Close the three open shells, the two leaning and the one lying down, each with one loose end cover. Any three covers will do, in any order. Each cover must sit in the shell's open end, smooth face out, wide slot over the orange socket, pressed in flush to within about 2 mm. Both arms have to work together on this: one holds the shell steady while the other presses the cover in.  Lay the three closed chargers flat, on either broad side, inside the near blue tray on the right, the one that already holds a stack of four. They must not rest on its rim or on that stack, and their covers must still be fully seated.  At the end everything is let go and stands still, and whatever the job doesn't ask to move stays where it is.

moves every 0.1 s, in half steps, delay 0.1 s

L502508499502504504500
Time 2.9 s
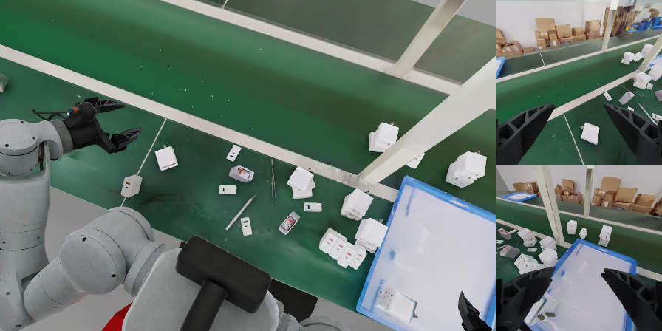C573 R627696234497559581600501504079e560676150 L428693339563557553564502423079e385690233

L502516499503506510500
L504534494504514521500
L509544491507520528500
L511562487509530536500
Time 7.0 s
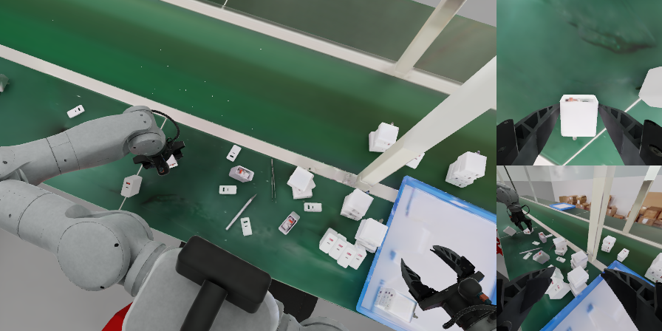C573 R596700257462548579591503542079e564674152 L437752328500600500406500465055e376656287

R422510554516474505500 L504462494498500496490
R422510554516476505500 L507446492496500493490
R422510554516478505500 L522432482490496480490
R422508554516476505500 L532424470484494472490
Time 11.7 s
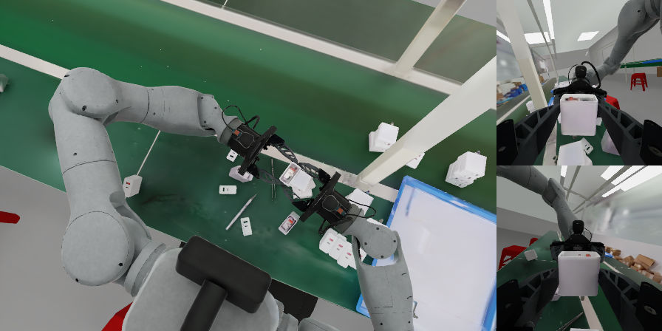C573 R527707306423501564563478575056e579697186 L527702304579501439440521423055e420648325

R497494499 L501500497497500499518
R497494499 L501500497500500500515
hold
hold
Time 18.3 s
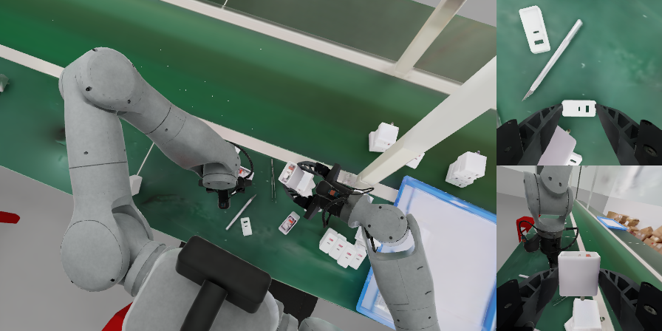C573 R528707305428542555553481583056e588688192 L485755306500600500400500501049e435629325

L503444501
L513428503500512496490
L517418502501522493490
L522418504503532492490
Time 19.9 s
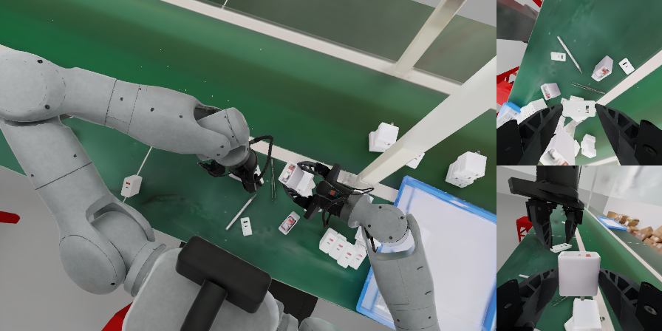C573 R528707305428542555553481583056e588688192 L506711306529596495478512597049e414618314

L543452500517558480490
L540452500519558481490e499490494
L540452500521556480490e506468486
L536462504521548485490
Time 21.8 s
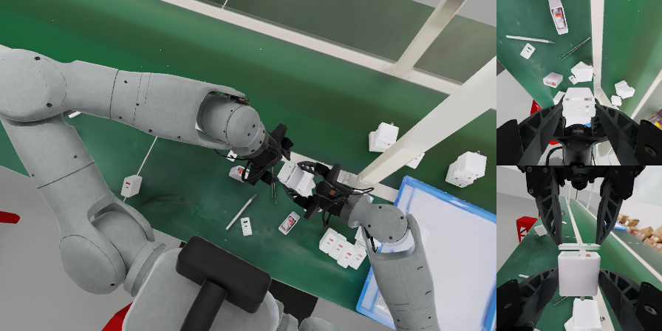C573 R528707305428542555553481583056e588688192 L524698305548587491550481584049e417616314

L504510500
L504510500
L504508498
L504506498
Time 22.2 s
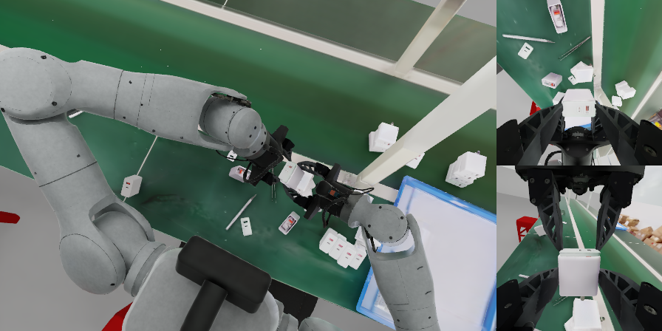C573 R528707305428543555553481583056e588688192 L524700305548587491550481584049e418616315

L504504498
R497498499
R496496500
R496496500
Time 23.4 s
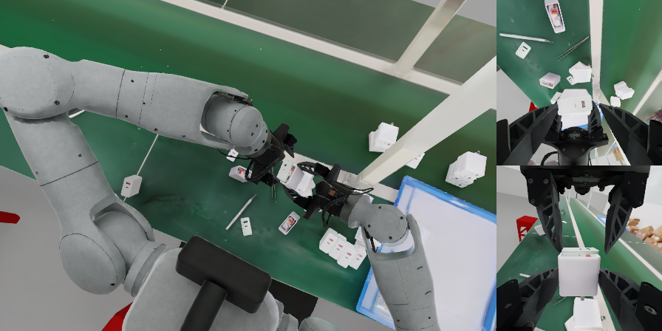C573 R528708304428543555553482583056e588688192 L525700307548587491550481585064e419616315

L492488493
R504506503 L498490496
R505506502 L503494496500500500463
R504506500 L504496495500500500463
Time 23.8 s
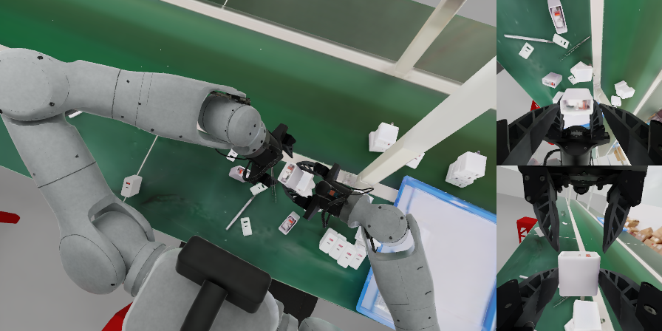C573 R527707305428542555553481583056e588688192 L524698306548587491550482585059e418616315

R503506501 L505498497500500500476
R502504499 L504500498500500500495
L503500501
L502500499
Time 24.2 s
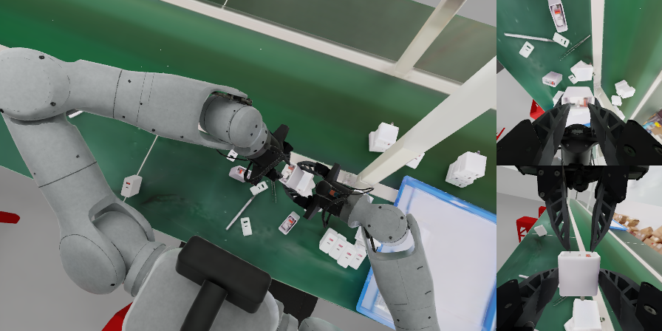C573 R528707305428542555553481583056e588688192 L525698305548587490550482585029e418615315

L504504498
L508510498
R496494500501500502490 L508514498
R492486502502498504490 L508514498
R490482503505498504490 L507510496
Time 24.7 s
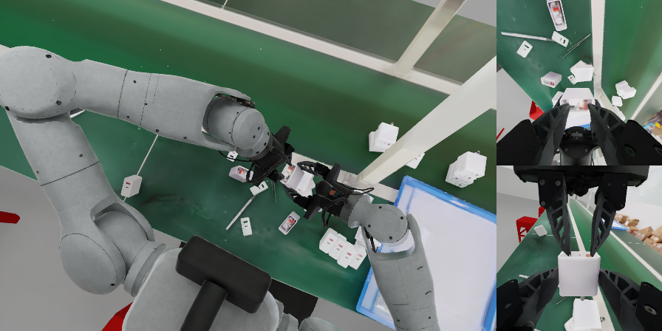C573 R528707305428542555553482583056e588688192 L526700305548587491550482585029e420616316

R486478503505498504490 L505508497
R485476501505498504490 L503506496
R482476500506496504490 L502504495
R487488497505496502490 L495496496
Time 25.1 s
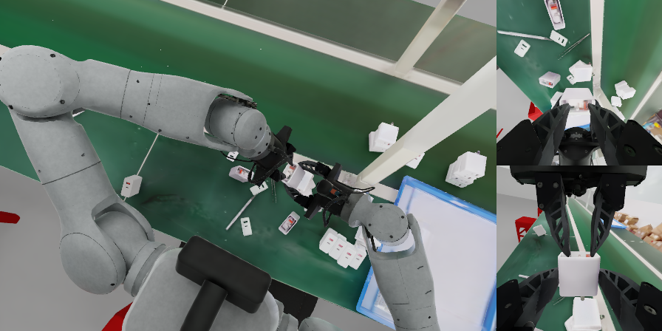C573 R528708305429543556554483582056e588688192 L527701306548587491550481585029e421616316

R494500496504496498490 L491490496
R495500496 L487482497
R499502498 L487478502
L491484505
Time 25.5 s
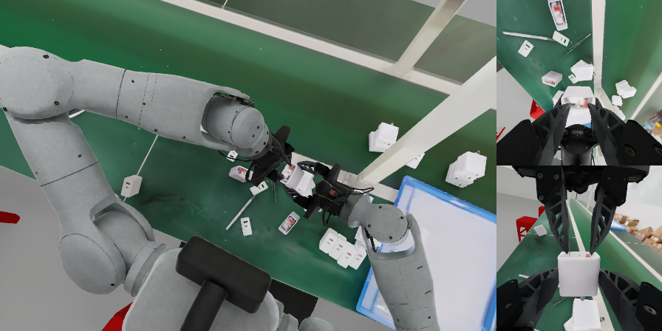C573 R528707305428542555553481583055e588688192 L525698305548587490550482585029e419616315

L496494502
hold
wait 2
L494500501
L493498504499498503500
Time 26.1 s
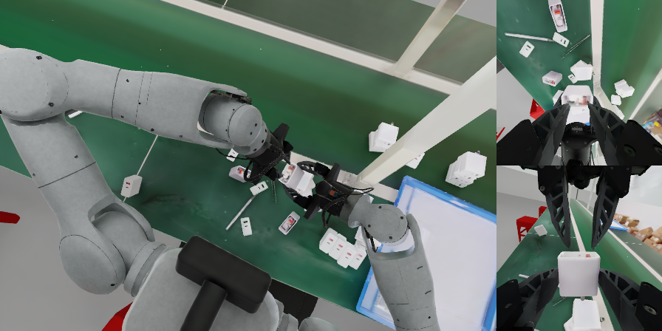C573 R528707305428542555553481583055e588688192 L524697305548587490550482585029e417615314

L485506510494486505500
L478516518491478509500
R492506488500502509490 L467534528487466514500
R483512475502504517490 L463546533484458517500
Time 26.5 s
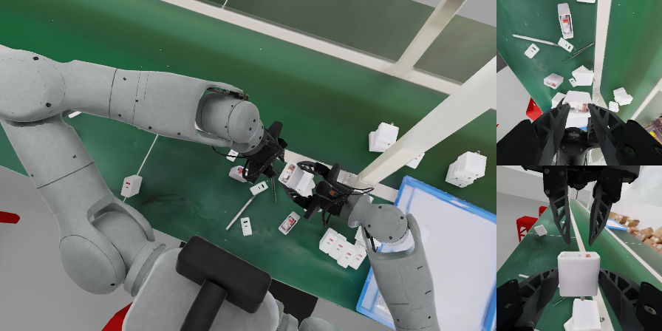C573 R527707305428541556553481583055e588688191 L521699308544589492541488591029e416616314

R465528450502506535490 L457560538481450521514e509500504
R455538433503506546490 L454568542481444523515e518494504
R462542439500506538490 L450574548483440524509
R473532456497504529490 L452576547485440523500
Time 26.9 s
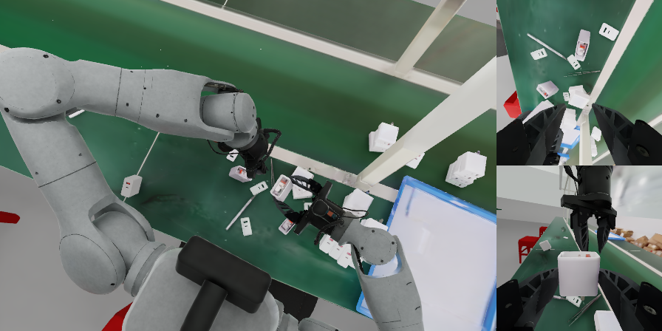C573 R520711296422521559559490581055e583688181 L512711315534594494505505600042e418617315

R487516480498502514490 L450578543485440523500e536494509
R496508493e488508490 L451576545488440524500e544488507
R502502499e491506496 L448574552494438523500
L450574548494438523500
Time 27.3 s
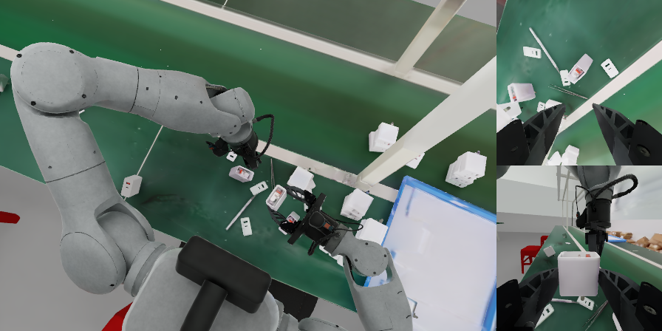C573 R518714292421514560560496580055e580689176 L503725324520598496460512591043e425617318

L449576542496440522500
L453576544498440521500
L456574536498448517500
L463572533500458513500
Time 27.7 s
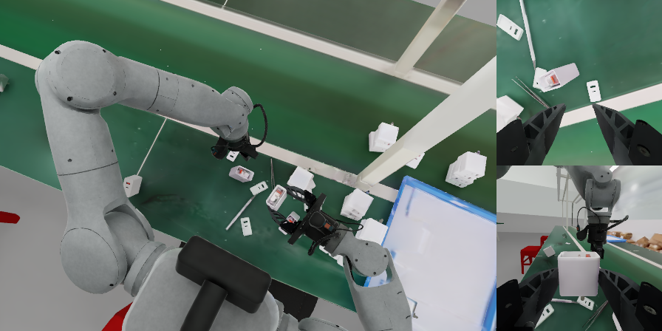C573 R518714292421514560560496580055e579689176 L494740333507600499424506565043e433620321

L472560521499470512500
L480550515500478509500
L491534509500488504500
L495524503e502522508
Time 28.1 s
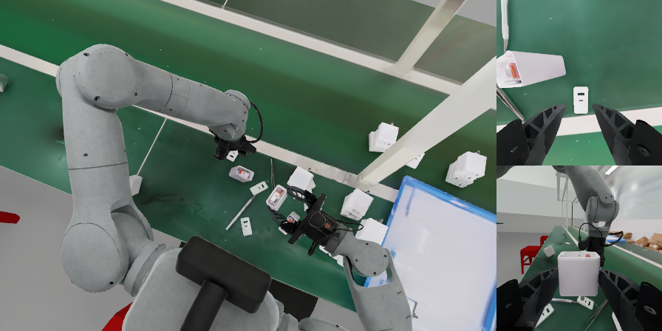C573 R518714292421514560560496580055e579689176 L489751337501600500413501548043e437626324

L498512501e496514505
L500504500
hold
hold
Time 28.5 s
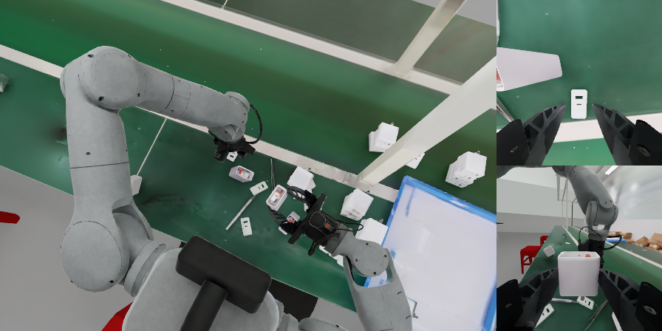C573 R518714292421514560560496580055e579689176 L489753337500600499412500548043e437628325

hold
L501502502
L501506502
L499506503
L501506502
L500506500502502499500
L500506500
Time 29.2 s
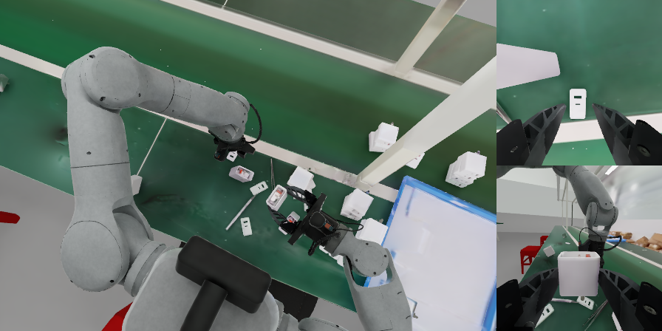C573 R518714292421514560560496580055e579689176 L489754338500600500412500548043e437629325

L501506497
L499508498
L500506500
L500506500
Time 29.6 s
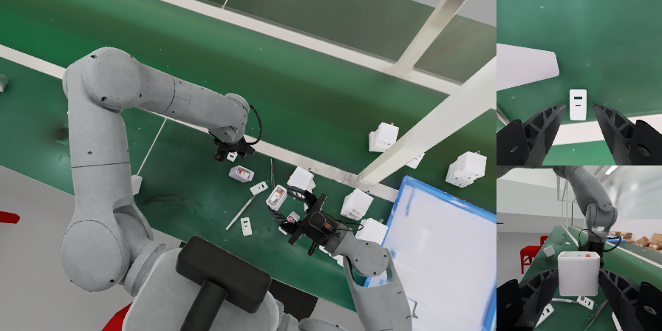C573 R518714292421514560560496580055e579689176 L489755337500600500412500548043e438630325

L500506500
L499506498
L499506498
L500506500
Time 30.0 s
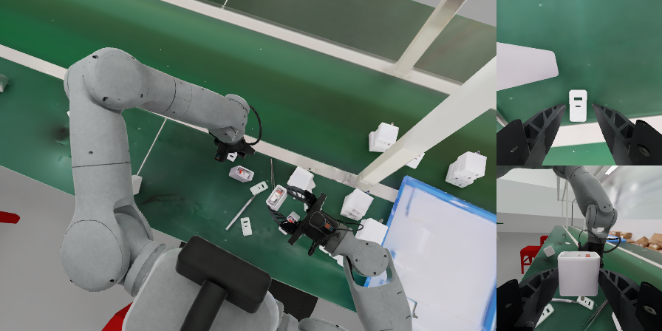C573 R518714292421514560560496580055e579689176 L489756337500600501412500548043e438630325

L500500500
L500500500
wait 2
L499500498500500500472
L499502498500500500472
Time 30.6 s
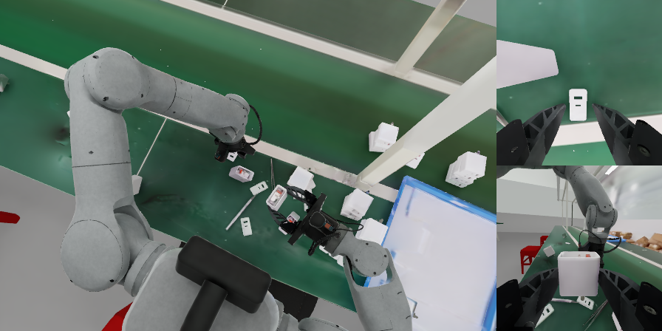C573 R518714292421514560560496580055e579689176 L489756338500600501412500548037e438630325

L500502500500500500483
L500500500500500500493
L499500498500500500493
L499502498500500500493
L500492500
L500484500
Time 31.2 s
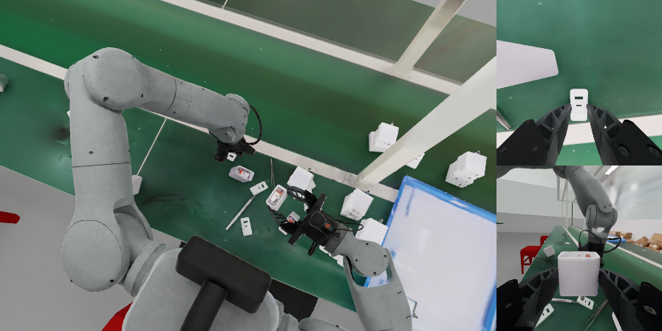C573 R518714292421514560560496580055e579689176 L489756338500600501412500548022e438630325

L502464499499504498490
L503450496499508498490
L507436492501520493490
L511432487498530487490
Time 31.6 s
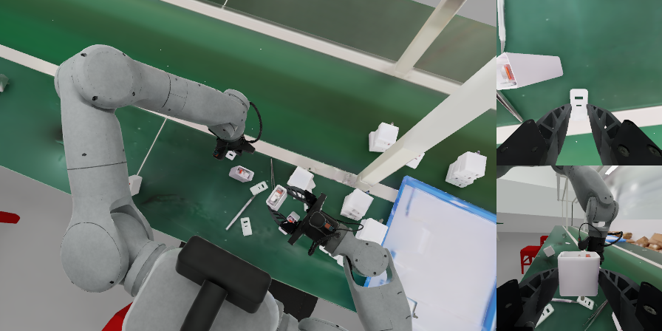C573 R518714292421514560560496580055e579689176 L489749337501600500415501553022e435626323

L516434478496542484490
L519438477499552480490
L522444468500558478490e434502485
L524448468500560478490
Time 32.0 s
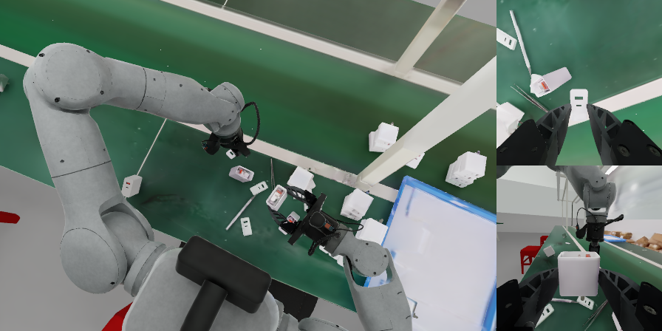C573 R518714292421514560560496580055e579689176 L492737332512599496438511578023e424622320

L525452465502562479490
L524452468505562479490
L523454466507562478490e477484482
L523454466510562479490e490470480
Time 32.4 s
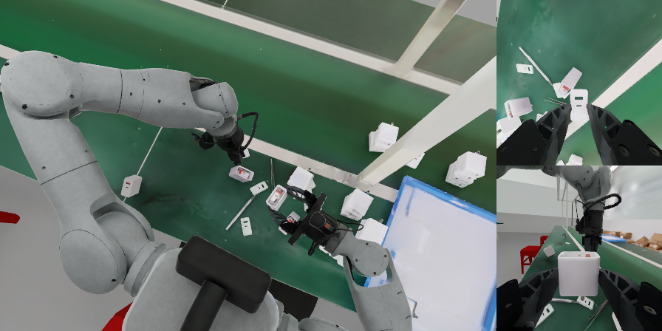C573 R518714292421514560560496580055e579689176 L496728325524597490481515597022e415623317

L519458468514560484490
L519460468514560484490
L520460465516562483490
L519462468517562485490
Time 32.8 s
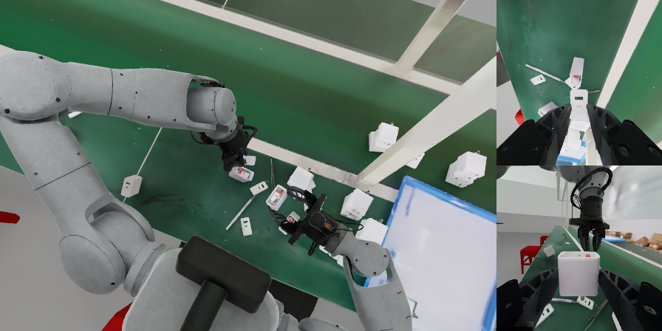C573 R518714292421514560560496580055e579689176 L500719318531594486527505596022e413618314

L520464465520562487490
L521464467522560486490
L522464464521562489490
L521466467522562491490
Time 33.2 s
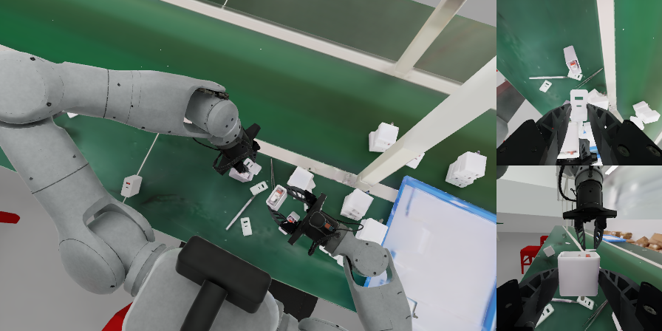C573 R518714292421514560560496580055e579689176 L504713311533593485566489574023e414613311

L521466467523562493490
L521468467523562493490
L523470466524564494490
L522472464525562496490e536462482
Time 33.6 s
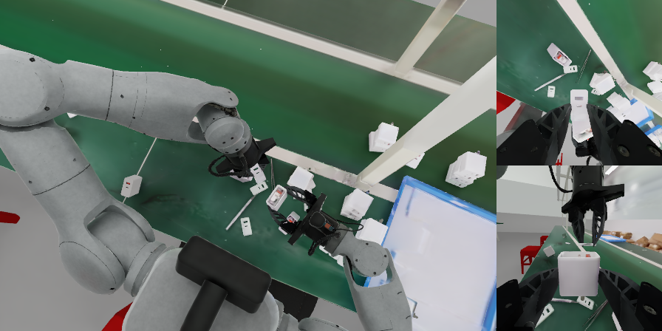C573 R518714292421514560560496580055e579689176 L508707305531594486590476535023e418608309

L523472466524562499490e542462481
L521474467525564501490
L522476468524562503490
L521478467523562506490
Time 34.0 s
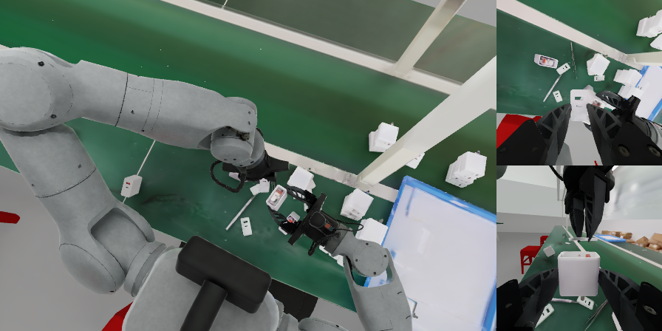C573 R518714292421514560560496580055e579689176 L511703298524596489596474488023e426601306

L521486471521556505490
L520492474516550505490
L517500480512538505490
L514506484509528504490
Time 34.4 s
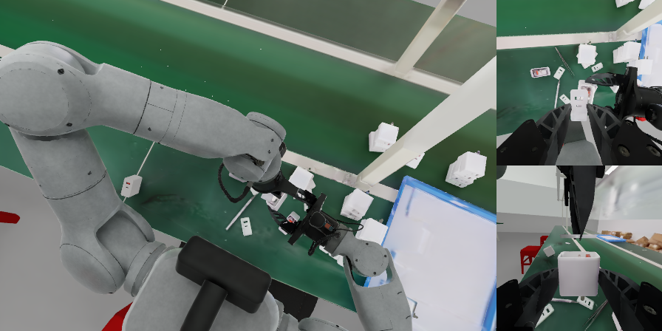C573 R518714292421514560560496580055e579689176 L514701293516598494585483450023e435597304

L511510490505516502490
L508510494502506499490
L505506497
L504502498
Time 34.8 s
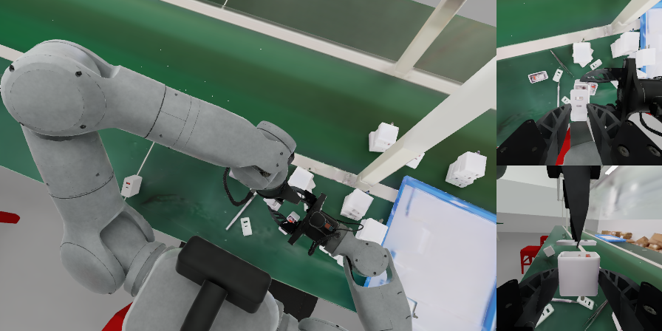C573 R518714292421514560560496580055e579689176 L516702291514599496580486442023e440597304

hold
hold
L508504498500502500490
L513508498501502502490
L511510499
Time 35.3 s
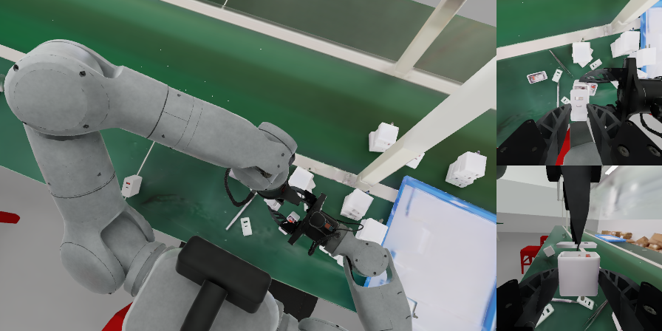C573 R518714292421514560560496580055e579689176 L517703291514599496580486441023e441597304

L506510499
L504510498
L502510499
L502508499
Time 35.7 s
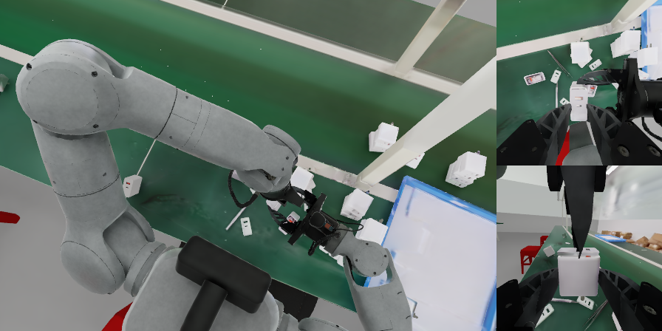C573 R518714292421514560560496580055e579689176 L518705291514599496579487441023e443598305

L502508499
L500506500
hold
R498496501 Le504494494
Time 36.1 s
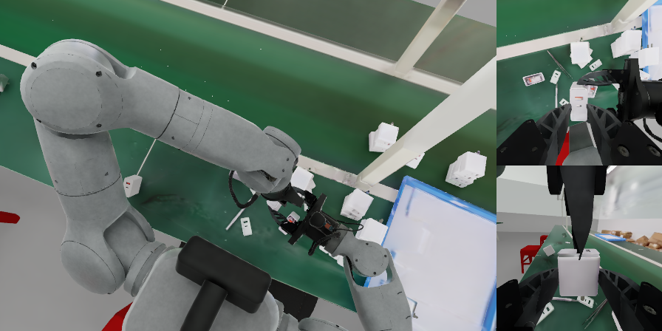C573 R518714292421515560560497580055e579689176 L518706291514599496579487441023e444598305

R498496501 Le504494494
R498496501
R498496501
R498496501
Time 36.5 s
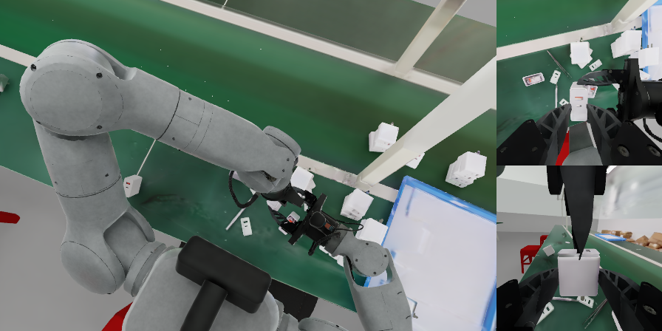C573 R518715292421515560560497580055e579689176 L518706291514599496579487441023e444597304

R498496501
R497496499 L499500498500500500516
L501500497500500500516
L499492498500500500512
L496484500
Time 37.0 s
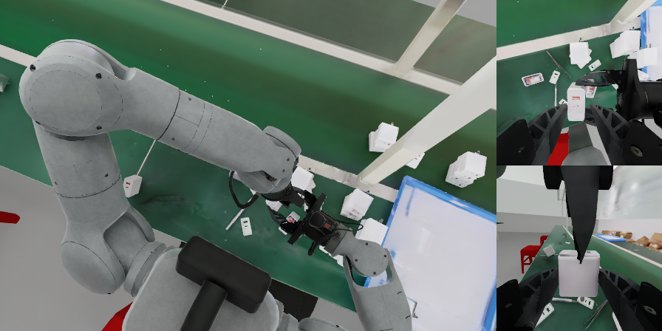C573 R518714292421514560560496580055e579689176 L518706290514599496579486441037e444597304

L496484502
R504508500 L498490501
R504508500 L500496500500500500471
R504508500 L500498500500500500471
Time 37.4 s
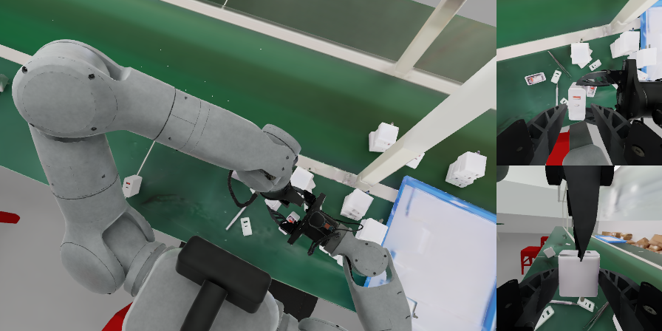C573 R518713292421513560560496580055e579689176 L518704291514599497580487441032e443596303

R503506501 L500500500500500500483
R502504499 L502502499
L502508499
L502514499
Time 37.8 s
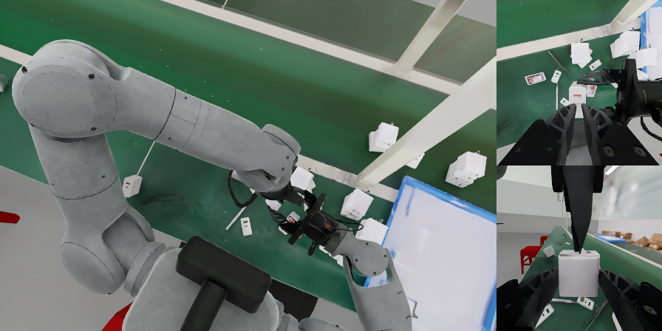C573 R518714292421514560560496580055e579689176 L518704291514599497580487441008e443597303

R498492501501500502490 L502516499
R498484501502500504490 L502518499
R496478502503500505490 L502516499e515498494
R494470501505500506490 L499514498e512496494
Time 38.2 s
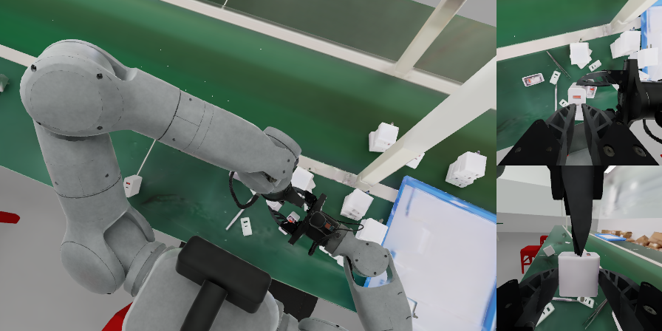C573 R519714292422515560561497579055e579689176 L519706291515599497579486441008e445597304

R492468502507498505490 L496510500
R489470501507498505490 L493508499
R492482502505498502490 L493500499
R494496501504498498490 L491490500
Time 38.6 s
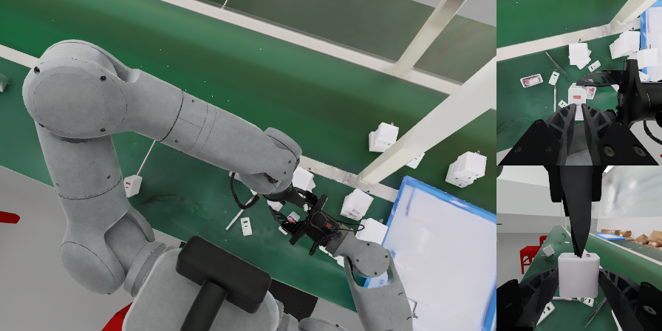C573 R519714292422515561561498579055e579689176 L519707291515599497579486441008e445596303

R494496501 L491482500
R496500500 L494476501
L498482501
L501492502
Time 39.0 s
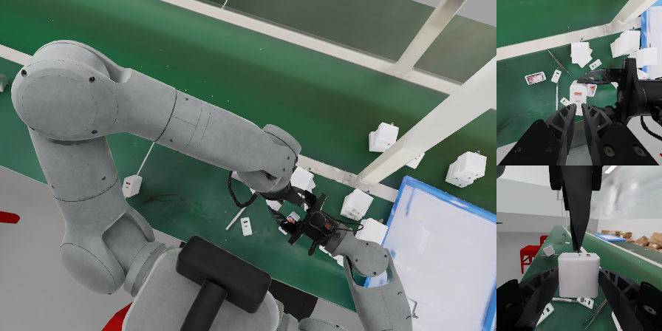C573 R518714292422515560560496580055e579689176 L518704291514599496580487441008e444595302

hold
hold
L500494500
L498490501
L498478501
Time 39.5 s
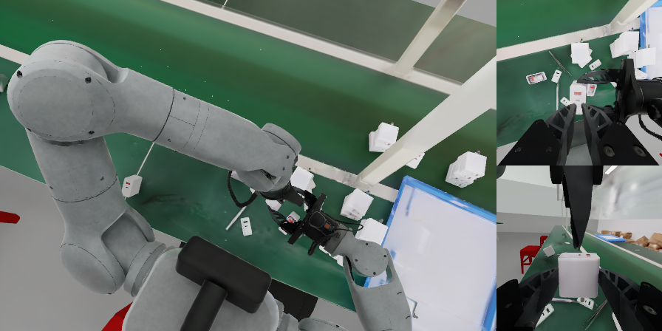C573 R518714292421514560560496580055e579689176 L517703291514599496580487441008e443595301

L498470501
L501454502
L501442502
L503438505502496499500
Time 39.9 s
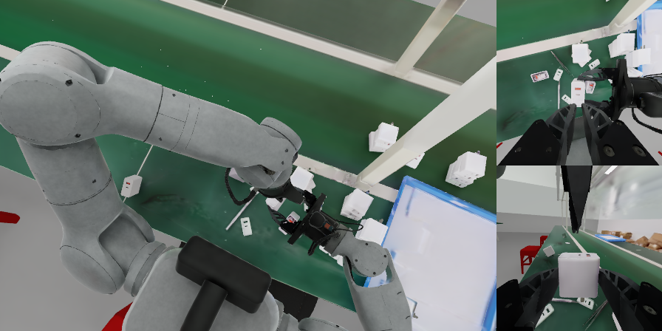C573 R518714292421514560560496580055e579689176 L516696290513599496580487441008e439593299

L501442506500494500500
R500488500 L498458510501488502500
R502476499 L497470513501482502500
R515464499495500496490 L494496514500474504500
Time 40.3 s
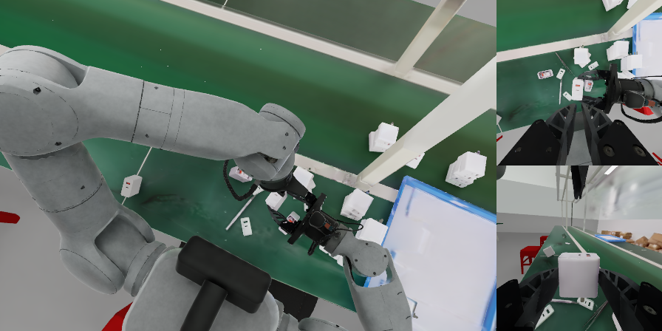C573 R518712292421514560560496580055e580688176 L516686291512599496583488446008e436591296

R529460499494500492490 L491516518499468507500
R557464498491500482490 L486542521500460509540
R579472496485500476490 L485556523500456509540
R605492491479498468490 L481566521498454510531
